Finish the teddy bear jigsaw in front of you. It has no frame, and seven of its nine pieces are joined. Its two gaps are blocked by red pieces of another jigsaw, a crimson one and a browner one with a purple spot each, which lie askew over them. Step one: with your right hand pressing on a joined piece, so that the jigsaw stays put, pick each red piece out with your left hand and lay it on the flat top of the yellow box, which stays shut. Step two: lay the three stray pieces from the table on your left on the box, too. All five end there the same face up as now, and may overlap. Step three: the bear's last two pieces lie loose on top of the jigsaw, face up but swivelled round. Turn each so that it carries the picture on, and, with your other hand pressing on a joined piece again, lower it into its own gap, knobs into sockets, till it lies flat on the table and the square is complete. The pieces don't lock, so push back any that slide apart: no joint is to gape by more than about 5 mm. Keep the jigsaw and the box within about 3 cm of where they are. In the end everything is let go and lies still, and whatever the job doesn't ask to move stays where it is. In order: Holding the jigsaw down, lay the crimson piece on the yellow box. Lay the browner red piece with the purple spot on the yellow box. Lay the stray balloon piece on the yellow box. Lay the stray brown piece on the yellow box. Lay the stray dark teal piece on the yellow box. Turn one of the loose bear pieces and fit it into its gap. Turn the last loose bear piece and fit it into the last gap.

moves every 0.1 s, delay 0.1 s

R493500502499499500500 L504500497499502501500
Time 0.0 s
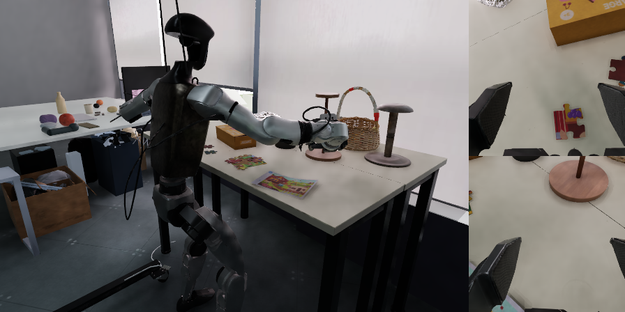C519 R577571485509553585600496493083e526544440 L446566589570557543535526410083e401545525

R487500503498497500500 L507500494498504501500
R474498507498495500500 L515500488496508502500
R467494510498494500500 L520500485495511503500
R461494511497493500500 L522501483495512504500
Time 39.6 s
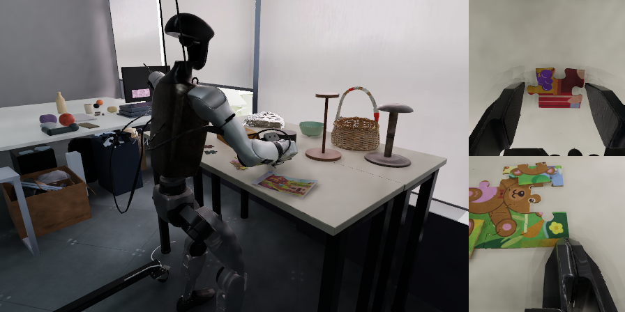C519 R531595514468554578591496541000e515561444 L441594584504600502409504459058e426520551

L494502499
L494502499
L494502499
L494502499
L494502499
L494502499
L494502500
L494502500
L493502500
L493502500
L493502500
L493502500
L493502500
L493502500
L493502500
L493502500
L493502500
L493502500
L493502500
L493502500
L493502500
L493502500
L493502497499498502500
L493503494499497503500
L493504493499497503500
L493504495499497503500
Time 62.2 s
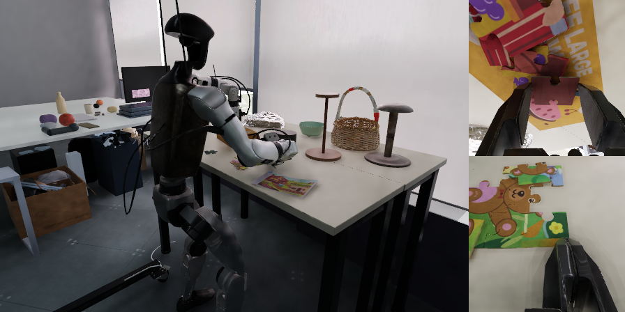C519 R531595514468554578591496541000e515561444 L500577585501597524400502497043e460522553

L502498500
L502498500
L502498500
L502498500
L501500500
L501502500
L501502500500500500514
L500501500500499500511
L499501500500499500505
hold
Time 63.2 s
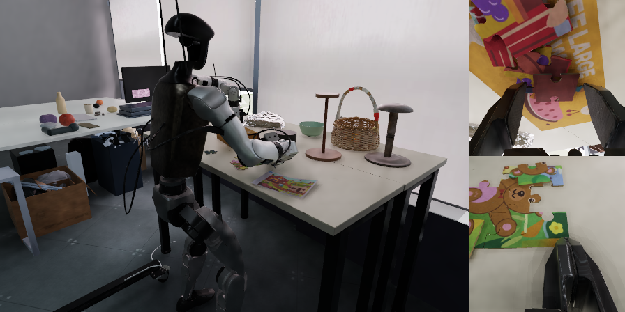C519 R531595514468554578591496541000e515561444 L500577585502597524400502497054e460522553

hold
hold
L499498501
L499494500
L493490492500498501500
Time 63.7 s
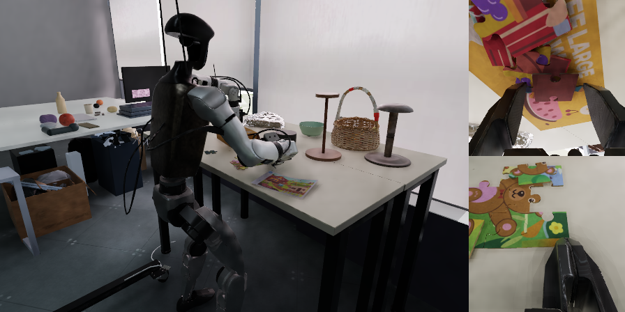C519 R531595514468554578591496541000e515561444 L500577585501597524400502496054e458521553

L488486484500497500500
L484491471499496499500
L482496464499495499500
L484499464499495498500
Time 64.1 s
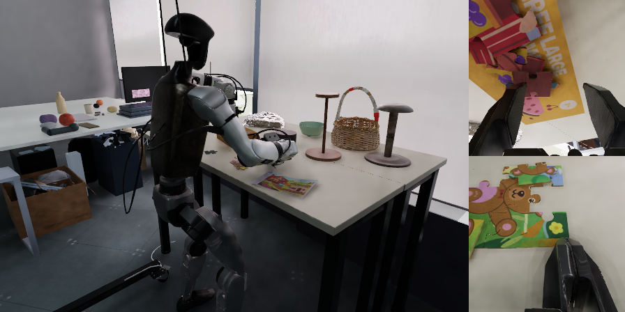C519 R531595514468554578591496541000e515561444 L492574579498597525401501489054e450518555

L483500464500495498500
L481500465500494498500
L481501467500494499500
L480508468499494500500
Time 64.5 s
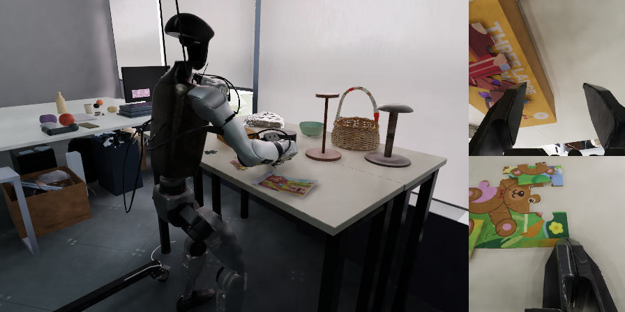C519 R531595514468554578591496541000e515561444 L485574568497597525402502481054e442516555

L479514468499494500500
L477518468500494500500
L486512479500496499500
L487517483500496499500
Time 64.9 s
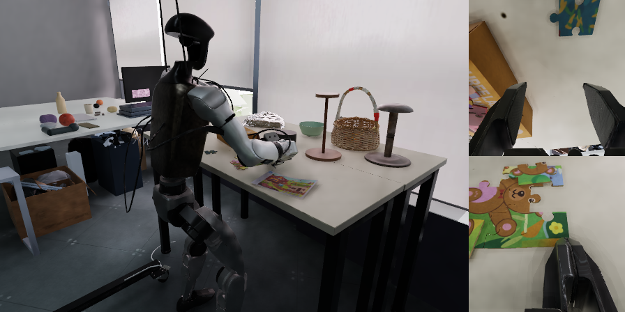C519 R531595514468554578591496541000e515561444 L477579557495597523403501474054e439517555

L488521485501496499500
L486524482500497500500
L492515488
L496515494
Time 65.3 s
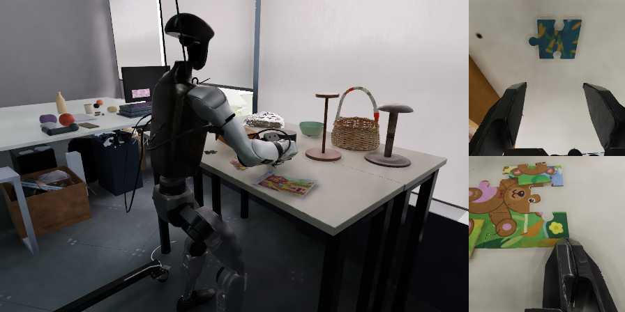C519 R531595514468554578591496541000e515561444 L473585553494597523405502469054e440520555

L499516497
L499517498
L500513500
L500511500
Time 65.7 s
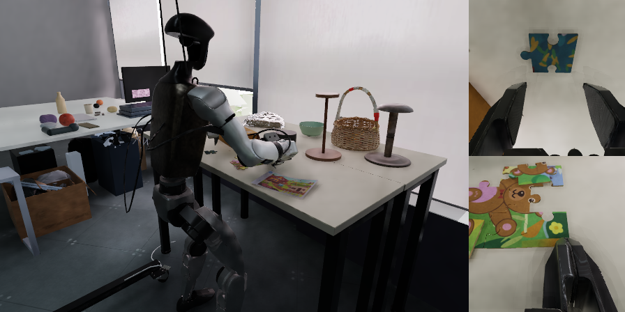C519 R531595514468554578591496541000e515561444 L473590552494597523405502469054e441523555

L500510499
L500507499
L500507499
L500508499
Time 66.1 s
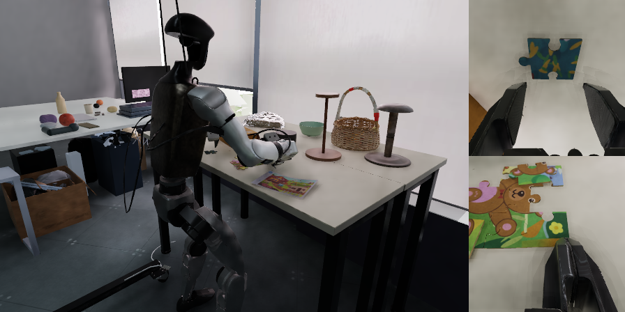C519 R531595514468554578591496541000e515561444 L473593552495597524405502469054e442525556

L500509499
L500506499
L500504499
L500502498
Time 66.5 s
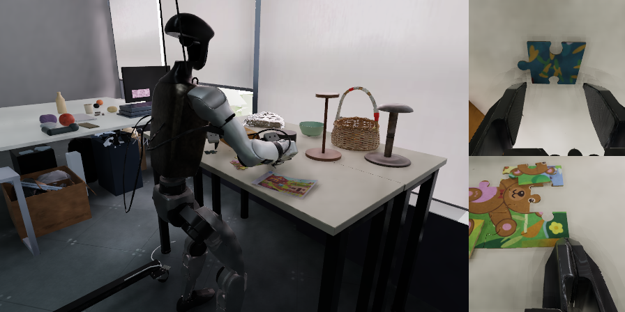C519 R531595514468554578591496541000e515561444 L473594552495597524405502469054e443526556

L499502498
L499502498
L499502498
L499502498
L499502498
L499502498
L500501498
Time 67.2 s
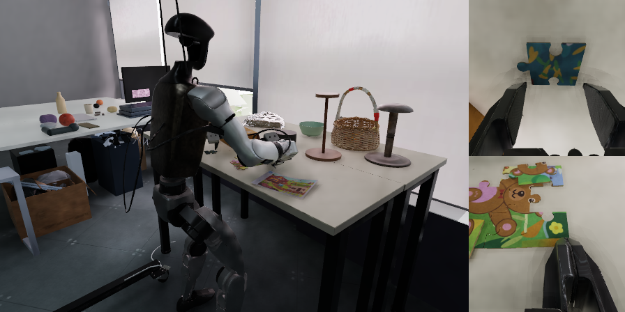C519 R531595514468554578591496541000e515561444 L473595552495597524405502469054e443526556

hold
hold
L501501497
L502502495
L502503496
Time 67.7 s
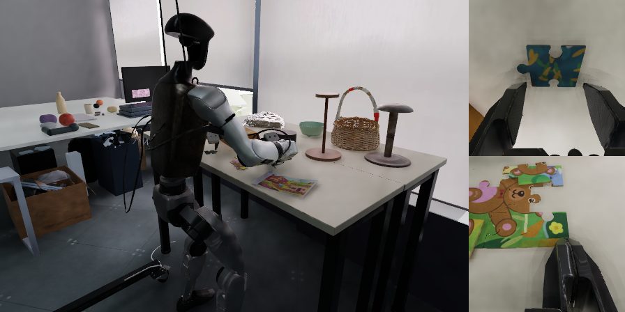C519 R531595514468554578591496541000e515561444 L473595551495597524405502470054e443526556

L501503498
L500503500
L500500500
hold
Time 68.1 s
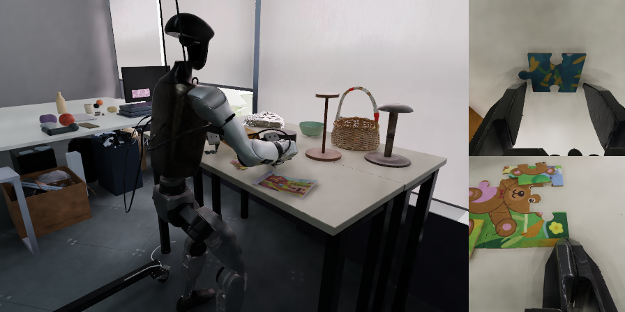C519 R531595514468554578591496541000e515561444 L474596551495597524405502470054e444527556

L500499500
L500498500
hold
L499499499
L499500499
L499500500500500500495
L499500500500500500495
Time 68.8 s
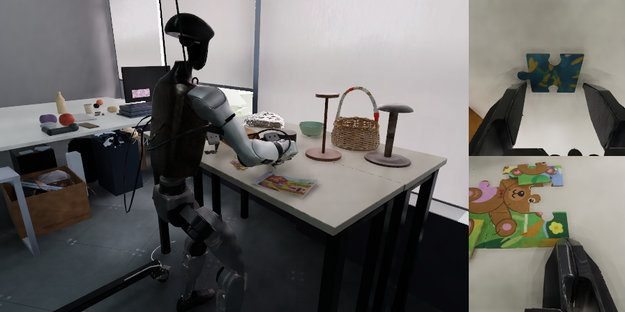C519 R531595514468554578591496541000e515561444 L473596550495597524405502470052e444527556

L499500500500500500495
L500500500500500500495
L500500500500500500495
L499500500500500500495
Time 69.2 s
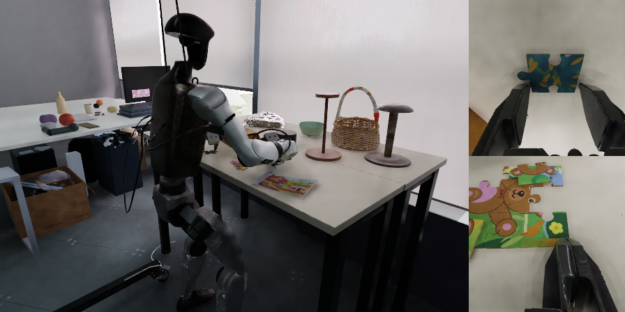C519 R531595514468554578591496541000e515561444 L473596550495597524405502470045e444527556

L500500500500500500495
L500500500500500500495
L500500500500500500495
L499500500500500500495
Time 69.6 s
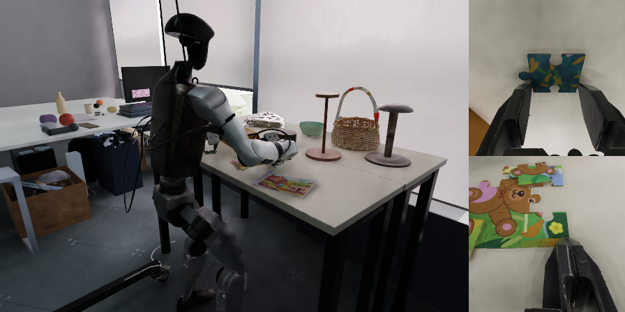C519 R531595514468554578591496541000e515561444 L473596550495597524405502470043e444527556

L501499501500500500508
L503498502
L504495503
L504492503
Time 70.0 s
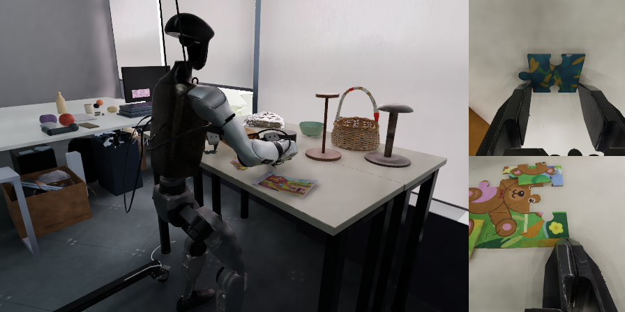C519 R531595514468554578591496541000e515561444 L474595551494597524405502470043e444526556

L503489501
L502486501
L508473504500503499500
L515461508500506500500
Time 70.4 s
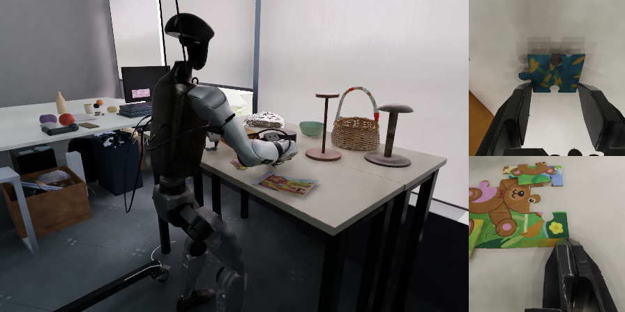C519 R531595514468554578591496541000e515561444 L475590552494597525405502470043e443523555

L526454515499511500500
L533454520498514501500
L535463524499514500500
L534472522499513500500
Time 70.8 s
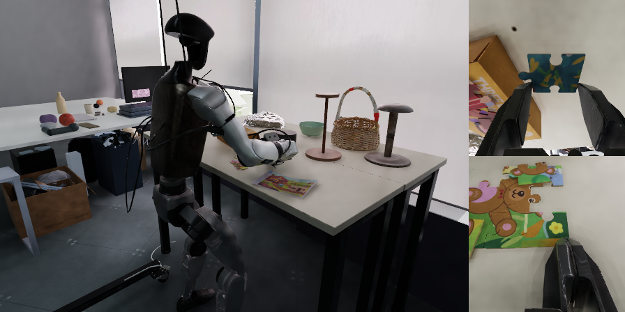C519 R531595514468554578591496541000e515561444 L485575559499597525401502485043e444516555

L528481518499511500500
L530487520499511499500
L533492522500512499500
L528494519500509498500
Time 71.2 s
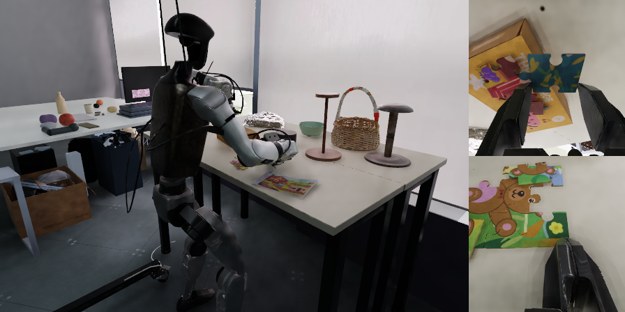C519 R531595514468554578591496541000e515561444 L495572565500597524400500500043e449515554

L527493520500508497500
L526493520500508497500
L527493518500508497500
L520493516500506497500
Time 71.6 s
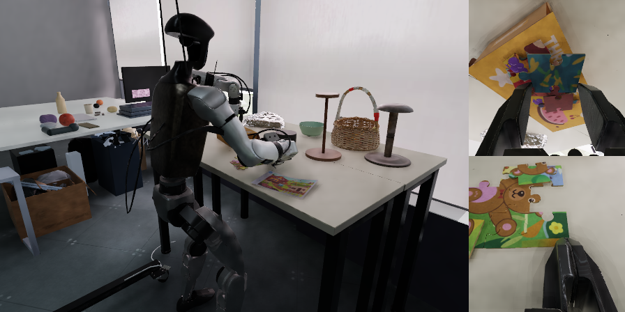C519 R531595514468554578591496541000e515561444 L503572571503597523401500511043e457517553

L516496512500504498500
L514498510500503498500
L511500508500502498500
L508500508500501498500
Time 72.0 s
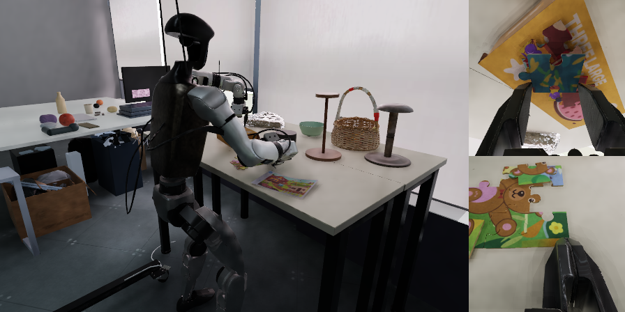C519 R531595514468554578591496541000e515561444 L508573574505597523401501517043e462519552

L508500507500501498500
L508500506500502498500
L505502505
L502503504
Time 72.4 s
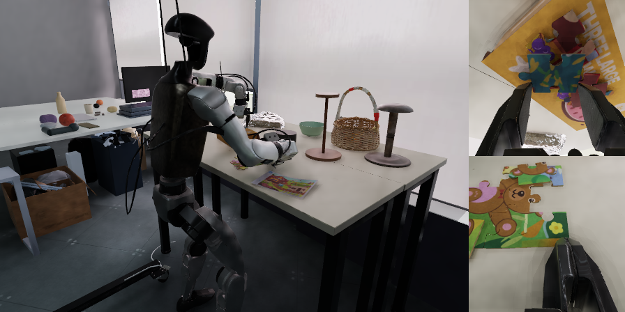C519 R531595514468554578591496541000e515561444 L510575575506597523402501520043e465520551

L501501502
L502498501
L503496501
L502496501
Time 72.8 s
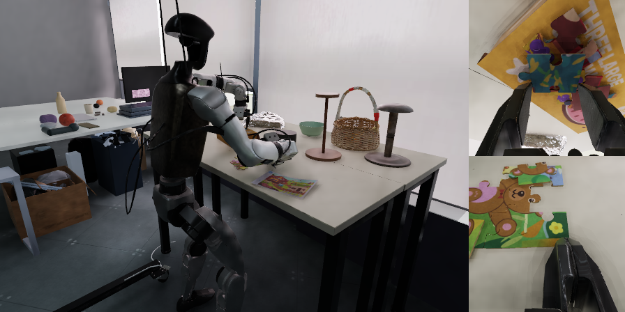C519 R531595514468554578591496541000e515561444 L510576576506597523402501520043e465521551

L502496501
L502496501
L502496501
L502496501
L502496501
L502496501
L502496501
L502496502
L502496502
L502496501
L502497500
